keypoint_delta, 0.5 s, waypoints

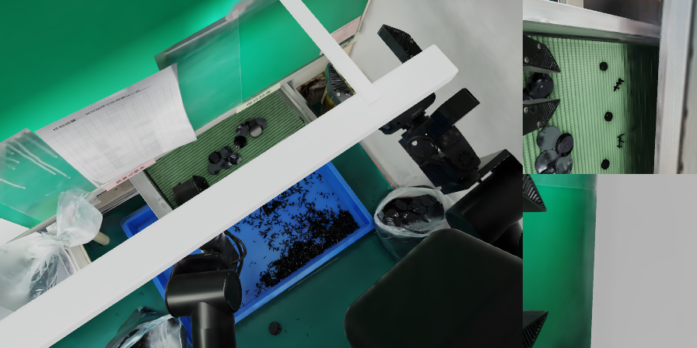R 136 604 412, -60 -14 79, 80 -5 60, 103. L -170 1016 294, -35 61 71, 87 -6 49, 31. Camera 1214, 0 95 30, 100 0 0

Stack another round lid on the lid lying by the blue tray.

R500500500500501500500501500 L520468467495500497506499503
